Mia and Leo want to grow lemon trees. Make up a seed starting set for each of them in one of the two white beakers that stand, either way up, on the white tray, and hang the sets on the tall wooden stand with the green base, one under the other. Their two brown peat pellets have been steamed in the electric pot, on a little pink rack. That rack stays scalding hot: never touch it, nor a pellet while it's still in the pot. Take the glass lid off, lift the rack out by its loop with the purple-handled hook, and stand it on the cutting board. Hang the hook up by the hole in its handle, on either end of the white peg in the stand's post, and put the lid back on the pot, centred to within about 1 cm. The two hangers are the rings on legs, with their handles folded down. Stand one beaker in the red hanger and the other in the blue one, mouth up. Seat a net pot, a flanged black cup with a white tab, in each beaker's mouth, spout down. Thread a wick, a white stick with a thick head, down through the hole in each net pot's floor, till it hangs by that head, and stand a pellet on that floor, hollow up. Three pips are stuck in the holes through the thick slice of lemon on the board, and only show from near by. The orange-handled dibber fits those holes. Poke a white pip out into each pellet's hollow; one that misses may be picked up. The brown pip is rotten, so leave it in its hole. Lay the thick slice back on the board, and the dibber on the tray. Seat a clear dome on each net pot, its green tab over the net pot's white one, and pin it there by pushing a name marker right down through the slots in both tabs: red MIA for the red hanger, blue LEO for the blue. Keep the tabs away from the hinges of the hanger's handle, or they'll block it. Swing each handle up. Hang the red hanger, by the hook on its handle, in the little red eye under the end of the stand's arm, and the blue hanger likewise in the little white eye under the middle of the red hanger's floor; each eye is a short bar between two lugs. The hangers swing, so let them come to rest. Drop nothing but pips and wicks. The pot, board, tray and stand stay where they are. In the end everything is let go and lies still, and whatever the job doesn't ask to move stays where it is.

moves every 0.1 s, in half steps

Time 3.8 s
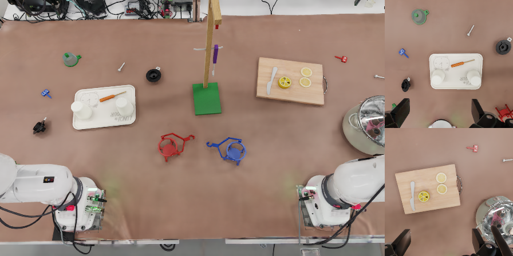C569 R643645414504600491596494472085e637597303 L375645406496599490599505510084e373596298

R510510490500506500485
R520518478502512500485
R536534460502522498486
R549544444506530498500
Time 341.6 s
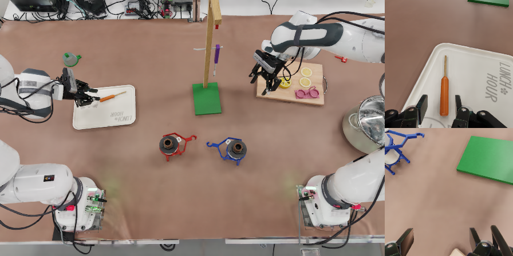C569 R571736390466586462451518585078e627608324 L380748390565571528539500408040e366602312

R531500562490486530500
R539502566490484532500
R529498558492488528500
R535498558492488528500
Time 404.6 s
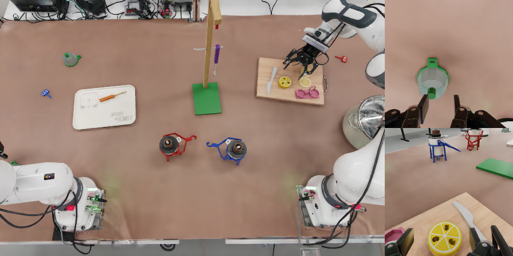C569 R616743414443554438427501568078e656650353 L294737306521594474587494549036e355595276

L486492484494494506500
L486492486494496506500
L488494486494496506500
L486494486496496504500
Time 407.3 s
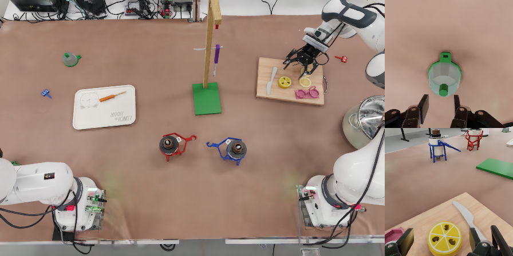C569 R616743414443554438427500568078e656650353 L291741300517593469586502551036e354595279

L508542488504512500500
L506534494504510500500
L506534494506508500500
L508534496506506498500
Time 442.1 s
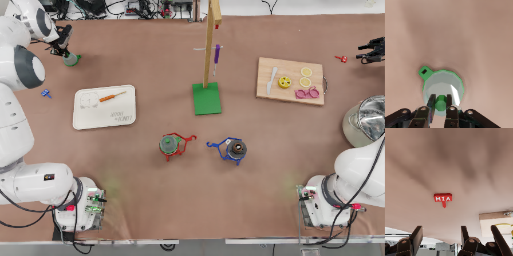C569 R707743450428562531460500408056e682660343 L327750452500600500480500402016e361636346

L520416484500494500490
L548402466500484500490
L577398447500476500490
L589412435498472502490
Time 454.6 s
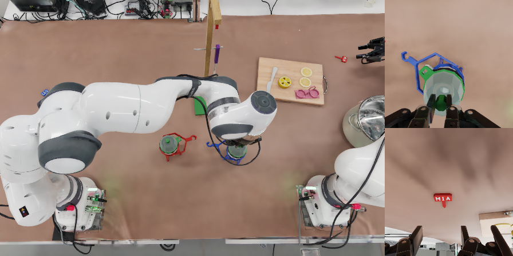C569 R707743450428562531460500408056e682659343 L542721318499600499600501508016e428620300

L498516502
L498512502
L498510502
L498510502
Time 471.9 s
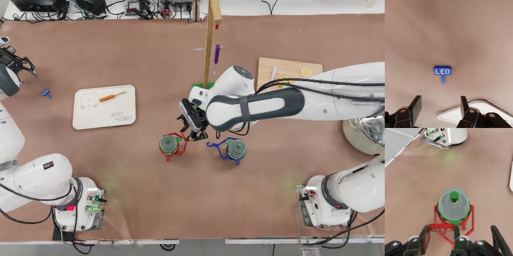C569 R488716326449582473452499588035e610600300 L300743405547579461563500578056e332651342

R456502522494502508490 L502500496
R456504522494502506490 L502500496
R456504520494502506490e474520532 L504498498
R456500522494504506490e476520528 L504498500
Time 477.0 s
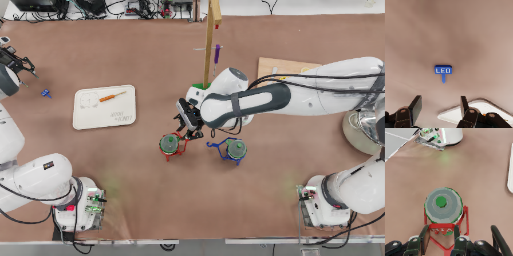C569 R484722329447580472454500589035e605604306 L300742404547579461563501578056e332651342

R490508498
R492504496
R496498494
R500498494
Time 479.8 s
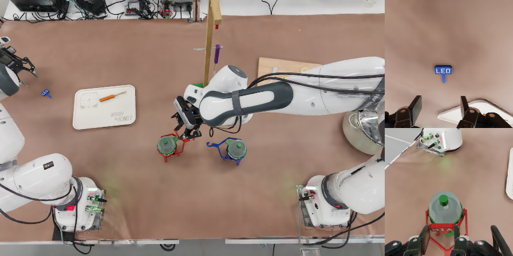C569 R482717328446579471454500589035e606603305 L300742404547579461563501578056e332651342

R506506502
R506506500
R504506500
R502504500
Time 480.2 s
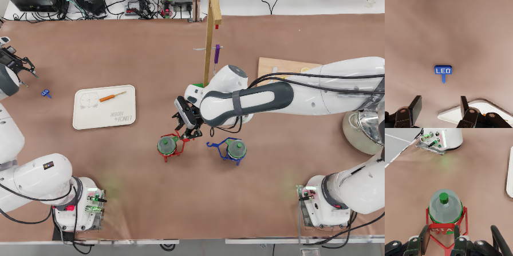C569 R482718328446579471453501588035e606603305 L300742404547579461563501578056e332651342

hold
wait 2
R492500502500494502490
R486500502500486502490
R486500502500484502490
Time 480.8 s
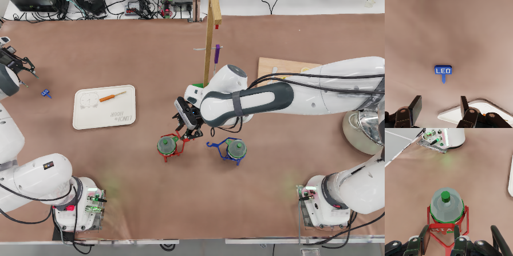C569 R483718328448580470451500587035e606603305 L300742404547579461563501578056e332651342

R476500506500480502490
R468500508498478504490
R466502508496480506490
R466506506496486506490
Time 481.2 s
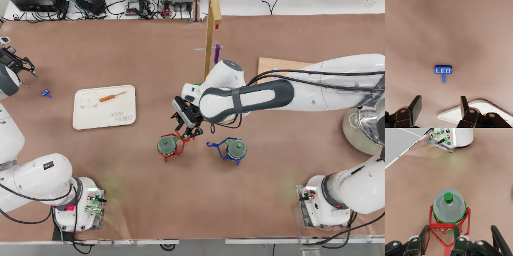C569 R483717328451581467444501583035e606604306 L300742404547579461563501578056e332651342

R470510506496490506490
R474512504498492506490
R476510504498494506490
R476508504498494506490
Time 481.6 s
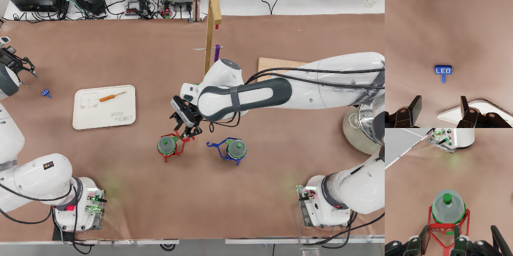C569 R482717329452580465443501582035e605605307 L300742404547579461563501578056e332651342

R478506504498496506490
R482506502
R488502500
R494500498
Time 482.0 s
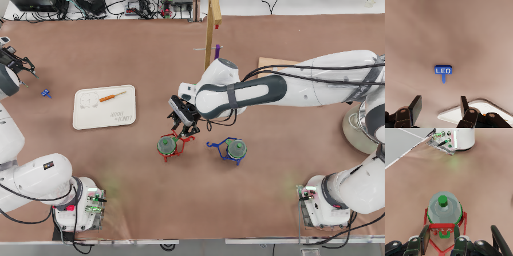C569 R479719330451579464441500581035e603607310 L300742404547579461563501578056e332651342

R498496496
R500494494
R502494494
R502496494
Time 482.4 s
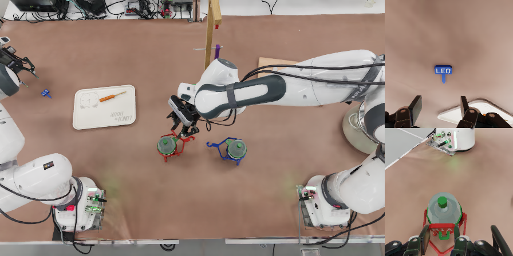C569 R479719329451579463441500581035e603607310 L300742404547579461563501578056e332651342

R502496496
R504496498
R504496500
R504496500
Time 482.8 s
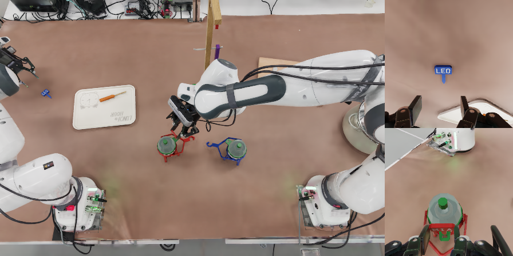C569 R479719329450579463441501581035e603607310 L300742404547579461563501578056e332651342

R504496500
R506498500
R506498500
R506500500
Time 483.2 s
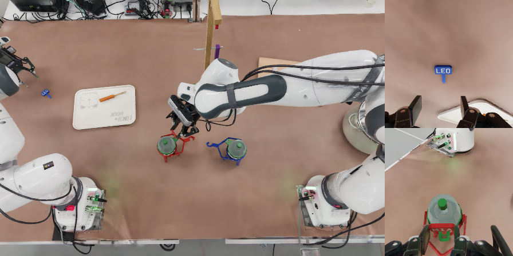C569 R479718329450579464441500581035e603607310 L300742404547579461563501578056e332651342

R506502500
R506504500
R504504500
hold
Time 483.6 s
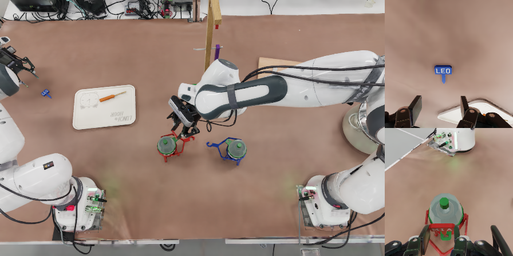C569 R479718329450579464441500581035e604607309 L300742404547579461563501578056e332651342

hold
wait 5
R500502502500498500490
R498506504500494500490
R498506504
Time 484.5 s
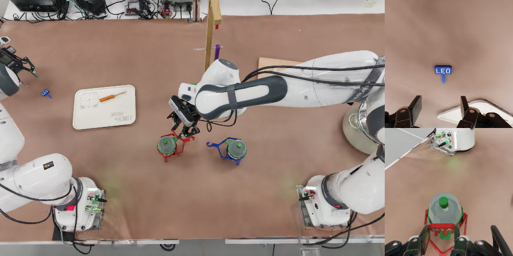C569 R479718329450579464441500581035e604606309 L300742404547579461563501578056e332651342

R498504502
R498504500
R498504498
R498508498
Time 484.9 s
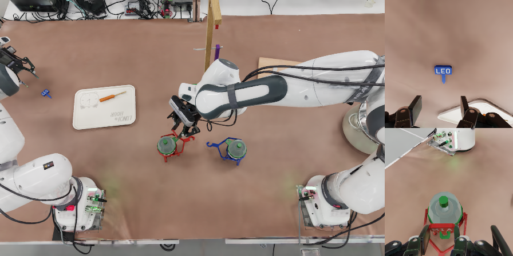C569 R480718329450579464440499580035e604607309 L300742404547579461563501578056e332651342

R496512500
R496514502
R496518502
R494520502
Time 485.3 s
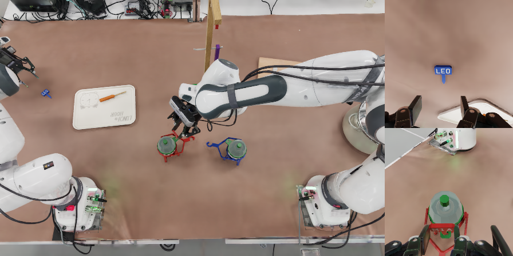C569 R480719329451579463440500580035e603607310 L300742404547579461563501577056e332651342

R494522502
R494522502
R492522502
R492518502
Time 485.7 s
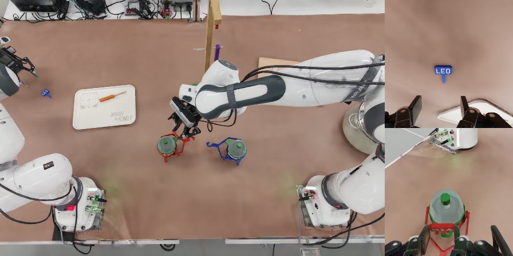C569 R480721329451579463440500580035e603607311 L300742404547579461563501577056e332651342

R490516502
R490516502
R490516502
R490516502
R490516502
R490516502
R492516502
R492508504
R494496504
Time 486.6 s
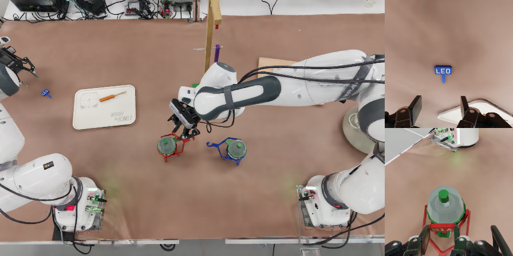C569 R480724329452579462439501579035e602609313 L300742404547579461563501577056e332651342

R496488504
R498486502
R502488500
R504492498
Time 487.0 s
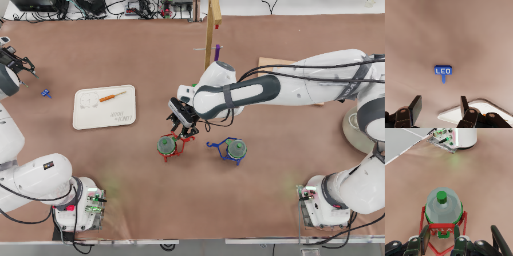C569 R478723330451579463439500579035e601609313 L300742404547579461563501577056e332651342

R506494496
R506494496
R506494496
R508496496
R508498496
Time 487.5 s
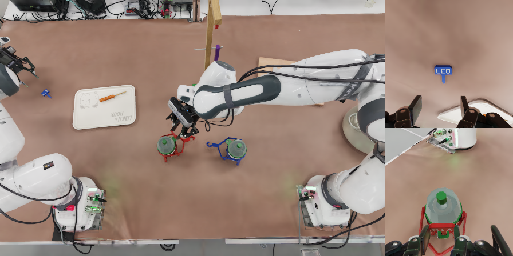C569 R478722330451579463439499579035e602609313 L300742404547579461563501577056e332651342

R508500496
R508502496
R508502496
R506502498
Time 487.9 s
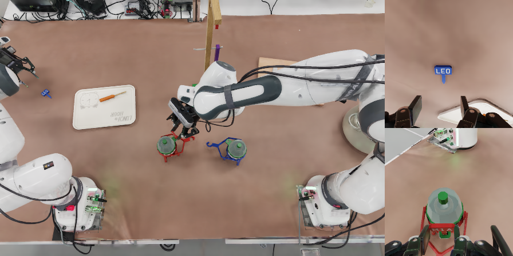C569 R479723329451579463439499579035e602609312 L300742404547579461563501577056e332651342

hold
hold
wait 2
R500506500
R500514500
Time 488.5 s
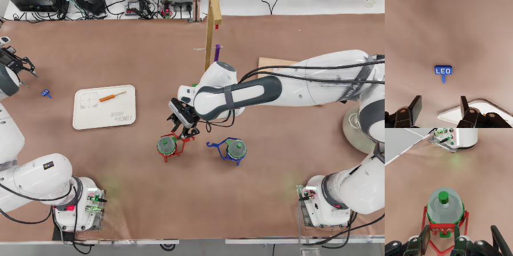C569 R479723329451579463439500579035e602609312 L300742404547579461563501577056e332651342

R500522500
R500528502
R496530504
R494532506
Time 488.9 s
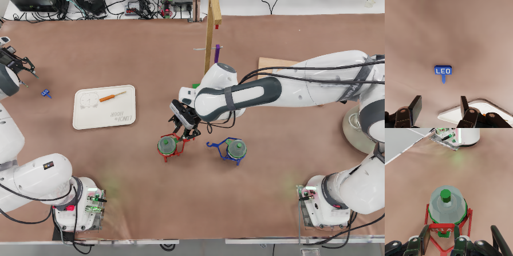C569 R481724328452579462439501579035e602609312 L300742404547579461563501577056e332651342

R490532508
R488534510
R486538510
R486536510
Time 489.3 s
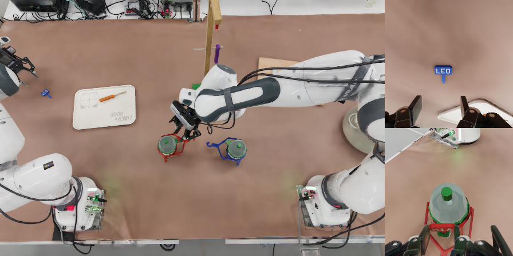C569 R481727328453580462440502580035e601609313 L300742404547579461563501577056e332651342

R486532510
R486526508
R486522508
R486518508
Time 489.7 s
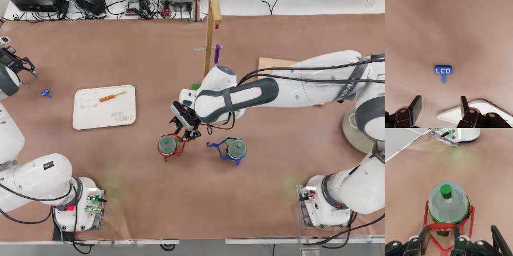C569 R481728328453580462440502580035e601610314 L300742404547579461563501577056e332651342

R484518508
R484518508
R486516508
R486512506
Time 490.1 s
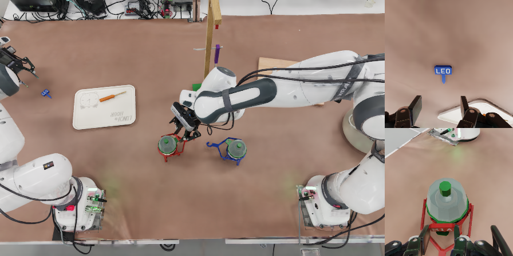C569 R481730329452580463439501580035e600611315 L300742404547579461563501577056e332651342

R486504504
R488498502
R492500500
R494498500
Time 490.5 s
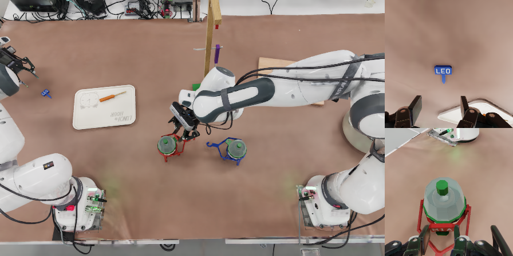C569 R480730329452579463439500579035e600612315 L300742404547579461563501577056e332651342

R498498498
hold
hold
hold
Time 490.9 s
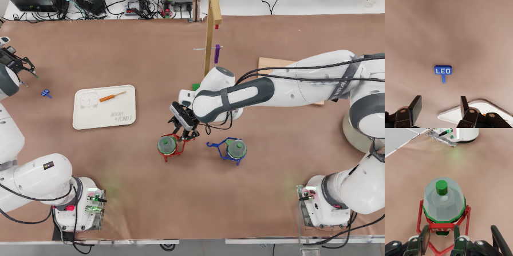C569 R479730329451579463439500579035e600612316 L300742404547579461563501577056e332651342

R500500498500502500515 L504514496
R500500498500502500515 L506528492
R506488502500500500515 L510546488
R512476506500500500512 L512562486
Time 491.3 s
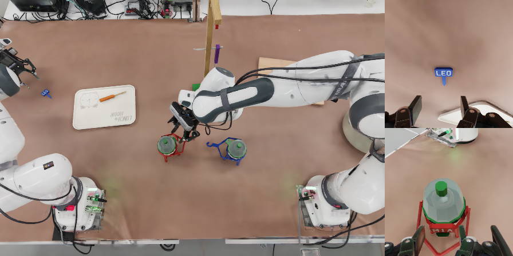C569 R479730329451579463440500580050e600612315 L300746404548578460563501577056e332652342

R520460512 L514564486
R528446516 L516558486
R530448514 L514540490
R536446512 L512530492
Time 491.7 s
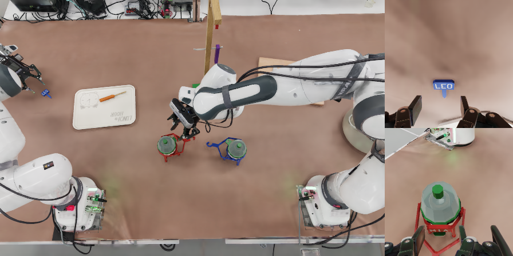C569 R479726331449578464440499580050e601611314 L302754402548578460563501578056e332653343

R538450510 L510522494
R538458506 L510518496
R536470502 L510522494
R534478498 L510524494
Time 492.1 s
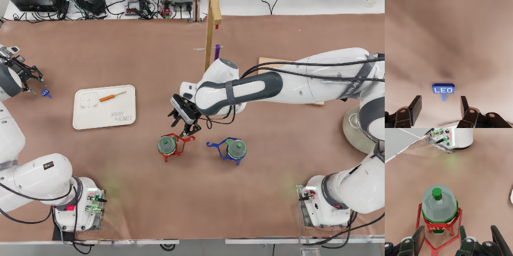C569 R479722333449578464440498580050e603609313 L302756401548578460563501578056e332653343

R532484496 L510524494
R532486496 L510524494
R532486496 L510524494
R532486496 L512526494
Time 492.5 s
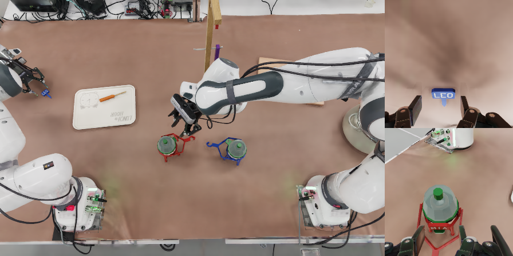C569 R480722333450578463440499580050e603608313 L303759401548578460563501578056e332654343

R530488496 L510520496
R522490498 L508514496
R512494496 L508510498
R502498496 L506508498
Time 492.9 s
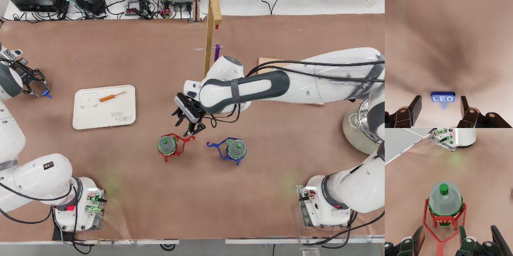C569 R484720333451579463439499580050e605606311 L303760401548578460563501577056e332654343

R496502496 L506506498
R494502498 L506506498
R494502502 L508504496
R494502504 L506498496
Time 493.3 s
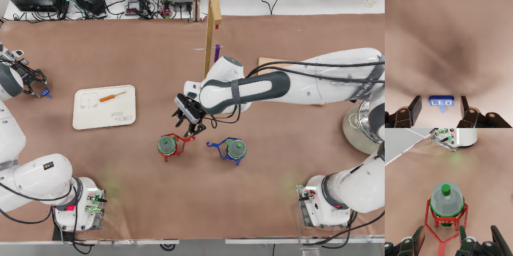C569 R484720332451579463439500579050e605606310 L304761401547579461563501577056e333654343

R494502504 L504494494
R494502502 L502494494
R494502502 L500494496
R494502502 L500494498
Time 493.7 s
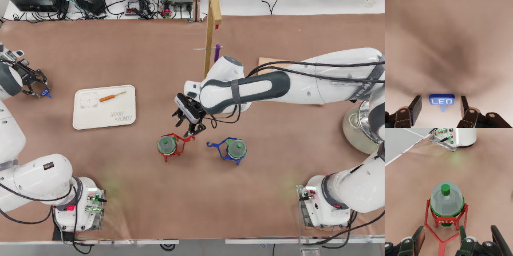C569 R484720332451579463440500580050e605606310 L304761400547579461563501577056e333652343

R494502502 L498496500
R494502502
R494502502
R494502502
R494502502
R494502504
